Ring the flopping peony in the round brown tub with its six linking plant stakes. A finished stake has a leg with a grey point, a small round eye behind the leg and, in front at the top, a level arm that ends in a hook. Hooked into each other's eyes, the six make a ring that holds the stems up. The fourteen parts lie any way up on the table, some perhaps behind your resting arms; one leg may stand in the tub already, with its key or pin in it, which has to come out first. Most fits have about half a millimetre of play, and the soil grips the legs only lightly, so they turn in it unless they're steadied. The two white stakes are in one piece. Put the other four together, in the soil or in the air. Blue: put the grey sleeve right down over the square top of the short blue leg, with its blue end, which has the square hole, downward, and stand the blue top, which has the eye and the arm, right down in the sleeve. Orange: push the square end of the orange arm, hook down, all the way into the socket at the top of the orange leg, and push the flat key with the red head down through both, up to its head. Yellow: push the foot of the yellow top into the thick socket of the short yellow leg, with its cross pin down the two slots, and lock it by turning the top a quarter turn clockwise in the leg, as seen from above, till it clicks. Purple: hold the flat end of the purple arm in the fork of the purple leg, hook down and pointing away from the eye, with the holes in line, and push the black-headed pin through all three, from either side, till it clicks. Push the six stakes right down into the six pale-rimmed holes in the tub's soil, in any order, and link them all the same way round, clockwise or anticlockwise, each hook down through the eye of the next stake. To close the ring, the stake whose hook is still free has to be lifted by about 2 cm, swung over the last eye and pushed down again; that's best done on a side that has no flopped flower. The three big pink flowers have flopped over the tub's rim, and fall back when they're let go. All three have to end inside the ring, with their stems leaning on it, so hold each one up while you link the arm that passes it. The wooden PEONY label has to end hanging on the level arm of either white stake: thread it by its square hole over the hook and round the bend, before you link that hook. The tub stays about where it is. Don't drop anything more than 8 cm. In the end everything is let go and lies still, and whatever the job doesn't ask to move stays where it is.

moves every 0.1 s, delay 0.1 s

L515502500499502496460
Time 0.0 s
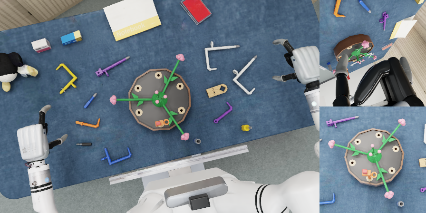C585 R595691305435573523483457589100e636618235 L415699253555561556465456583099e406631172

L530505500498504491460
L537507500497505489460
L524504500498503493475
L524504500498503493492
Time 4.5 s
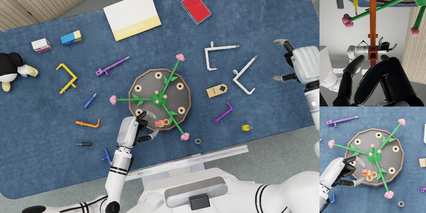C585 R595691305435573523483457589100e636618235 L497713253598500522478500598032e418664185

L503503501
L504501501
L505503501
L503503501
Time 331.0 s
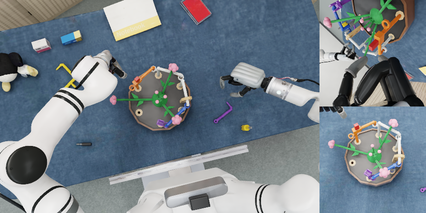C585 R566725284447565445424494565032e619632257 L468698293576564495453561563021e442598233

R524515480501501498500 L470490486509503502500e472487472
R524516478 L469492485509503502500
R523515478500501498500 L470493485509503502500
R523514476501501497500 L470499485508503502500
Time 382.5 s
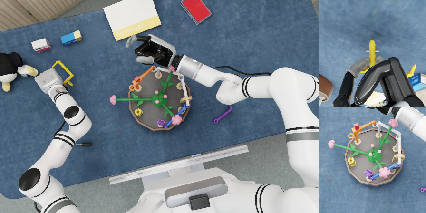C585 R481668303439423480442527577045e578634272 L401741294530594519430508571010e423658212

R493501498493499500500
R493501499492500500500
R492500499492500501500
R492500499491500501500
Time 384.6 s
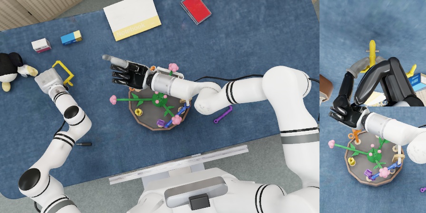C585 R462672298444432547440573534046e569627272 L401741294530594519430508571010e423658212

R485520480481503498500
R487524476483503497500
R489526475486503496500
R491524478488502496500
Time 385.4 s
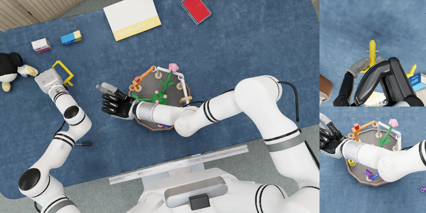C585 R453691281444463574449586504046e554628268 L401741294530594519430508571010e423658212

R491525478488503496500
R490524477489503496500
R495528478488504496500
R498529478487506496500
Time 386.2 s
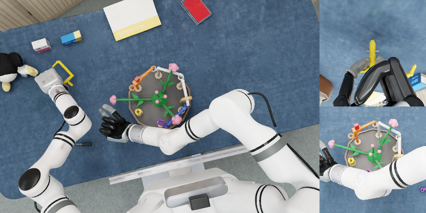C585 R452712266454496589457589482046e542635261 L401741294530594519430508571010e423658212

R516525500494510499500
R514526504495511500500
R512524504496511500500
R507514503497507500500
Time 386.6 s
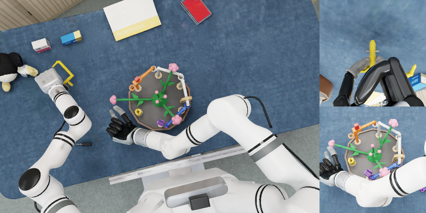C585 R458722266468505595456588481046e543643260 L401741294530594519430508571010e423658212

R505513503498506501500
R503513504499506501500
R502513502499505501500
R501509503499504501500
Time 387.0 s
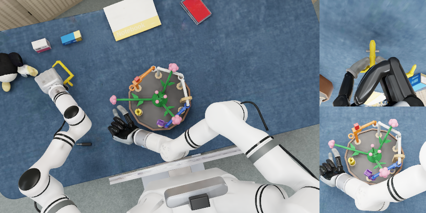C585 R459727267476507597453587482046e543649257 L401741294530594519430508571010e423658212

R502508503499504501500e495505494
R502507503500504501500e494503494
R501506502501502501500
R501507502500503501500
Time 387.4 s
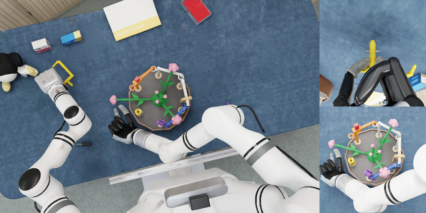C585 R460731268481508598451586484046e542652255 L401741294530594519430508571010e423658212

R501506502
R501503501
hold
hold
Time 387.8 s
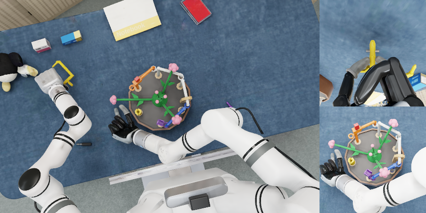C585 R460732268484508598450585485046e542653254 L401741294530594519430508571010e423658212

hold
R497497509
R494493517
R492489522
R491489521
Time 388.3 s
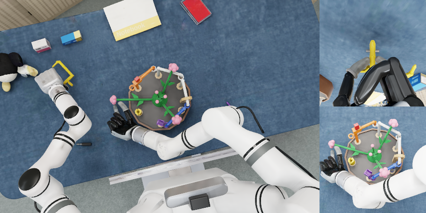C585 R459731273484508598450585485046e542651255 L401741294530594519430508571010e423658212

R496485513
R501479507
R504477502
R505476502
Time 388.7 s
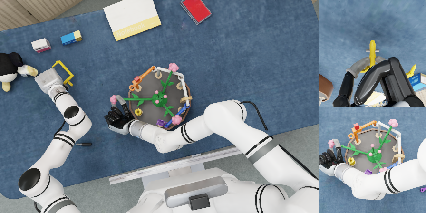C585 R458725277484509598450585484046e542645258 L401741294530594519430508571010e423658212

R507476502
R508477502
R509478502
R510478502
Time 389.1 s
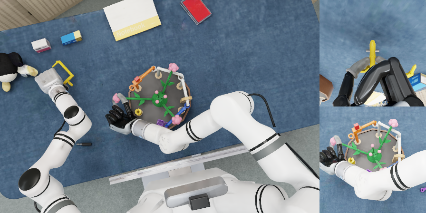C585 R461716277484509598450585484046e544638262 L401741294530594519430508571010e423658212

R512479502
R513479502
R515481502
R515481503
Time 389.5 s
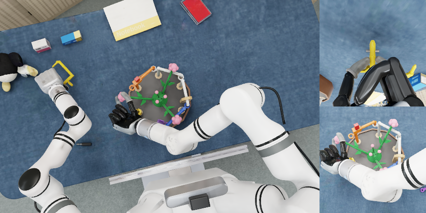C585 R466708277483508598450585484046e548630265 L401741294530594519430508571010e423658212

R516483503
R517483503
R519485503
R519485503
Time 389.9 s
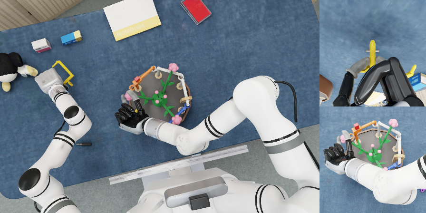C585 R473701277483508598450585484046e553625268 L401741294530594519430508571010e423658212

R520486503
R521487503
R522490503
R522491503
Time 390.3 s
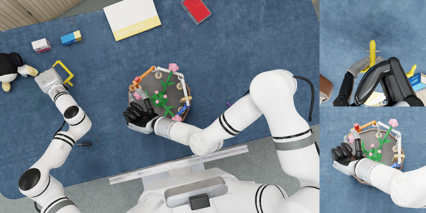C585 R481696278483508598450585484046e560620270 L401741294530594519430508571010e423658212

R513495502
R512496502
R514495502
R515496503
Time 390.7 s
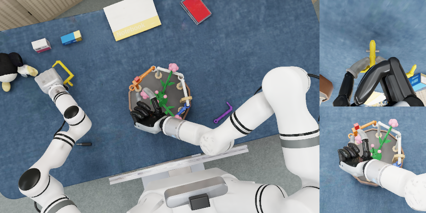C585 R486694278483508598450585484046e565618271 L401741294530594519430508571010e423658212

R509497502
R507498502
R508498502
R509498502
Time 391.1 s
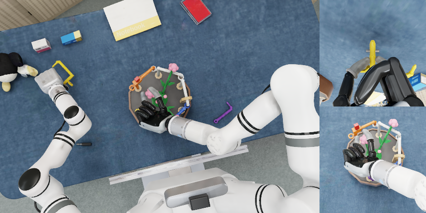C585 R490693279483508598450585484046e569617272 L401741294530594519430508571010e423658212

R508498501
R508498502
R508498502
R505499501
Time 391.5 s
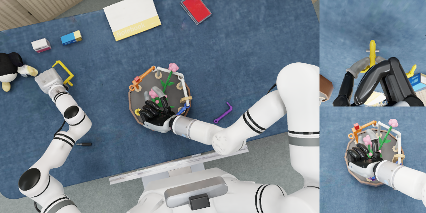C585 R493693279484508598450585484046e571617272 L401741294530594519430508571010e423658212

R502499500
R501499501
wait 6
L508496501507501497496
L516492503514503494496
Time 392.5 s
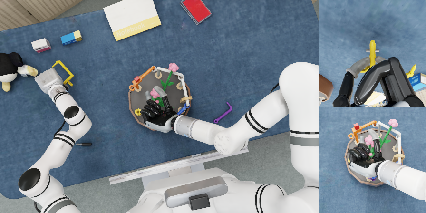C585 R494692279484508598450585485046e572617272 L402741294531593521430507571010e422658211

L517491502516505494496
L515490502516505494495
L517490502516504494495
L518490502517504494495
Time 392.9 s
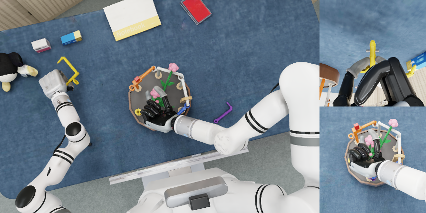C585 R494692279484508598450585485046e572617272 L409737296541582540434497575010e420663199

L520491502517505494495
L519491501516505494495
L521491500516505493495
L521492498515505493495
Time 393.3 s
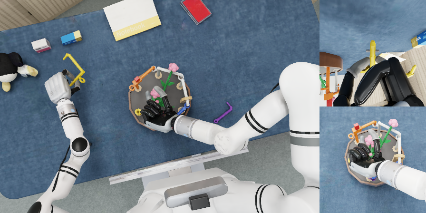C585 R494692279484508598450585485046e572617272 L418732297552564556437484576010e423670188

L524492496514506492495
L527492494513507492495
L529494489509508491495e497497492
L531494485507509490495e492493493
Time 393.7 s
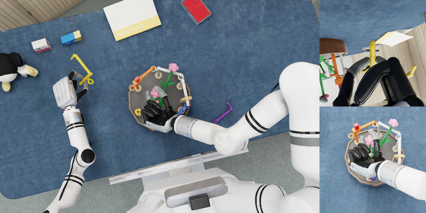C585 R494692279484508598450585485046e572617272 L429729295566542563440478577010e427674181

L518495489504506494495
L519497488501506494495
L525494484502508489495
L523497485501507491495
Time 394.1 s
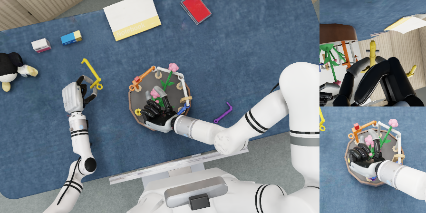C585 R494692279484508598450585485046e572617272 L439726290577528558445482582010e424671179

L521497485501507493495
L527494483501508489495
L522496485501507492495
L523496485501507492495
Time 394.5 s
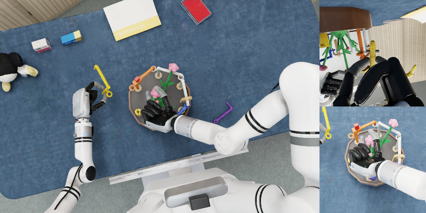C585 R494692279484508598450585485046e572617272 L450724284586515549452488587010e422669177

L526495483501508489495
L523496485501507491495
L523496486502507492495
L527495483502508490495
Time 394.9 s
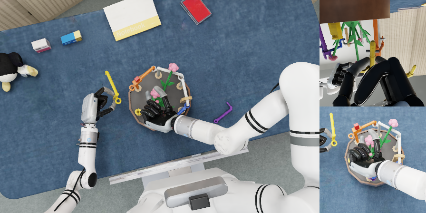C585 R494692279484508598450585485046e572617272 L459723278591501541459493591010e421667177

L524497485501507492495
L522496487501507492495
L521496488501507491495
L520497488501506493495
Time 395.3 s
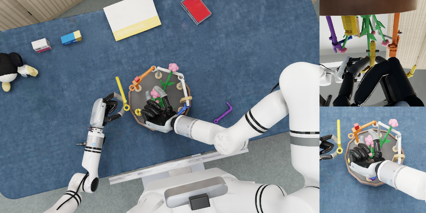C585 R494692279484508598450585485046e572617272 L469721272594487531468497595010e421668178

L515497491501504495495
L512497493501503495495
L510498494501503496495
L509498495501503497495
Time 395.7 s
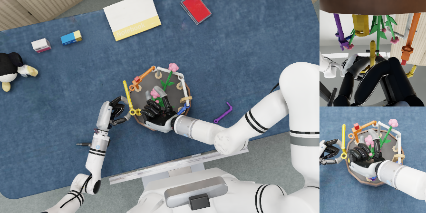C585 R494692279484508598450585485046e572617272 L475720268594479526473499596010e422669180

L508498496501502497495
L505499497
L505499497500502499495
L505498497500502498495
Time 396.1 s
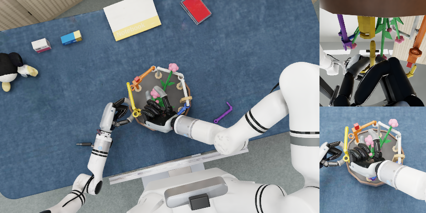C585 R494692279484508598450585485046e572617272 L478719267594475523476499597010e423670180

L506498496501502498495
L505499497501501498495
L503499498
hold
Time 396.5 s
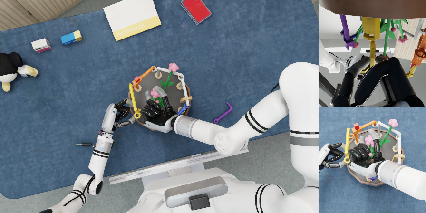C585 R494692279484508598450585485047e572617272 L479719266594473521478499597010e424671181

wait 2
L500502500
L500505500
L501505500
L501503500
